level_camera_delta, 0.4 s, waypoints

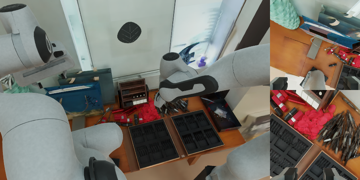R 169 749 573, 7 100 -2, 60 -2 80, 34. L -320 495 467, 0 100 2, 84 -1 55, 78. Camera 965, 0 76 65, 100 0 0

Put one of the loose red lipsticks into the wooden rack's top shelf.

R423537500499471499501 L452481461498470500500
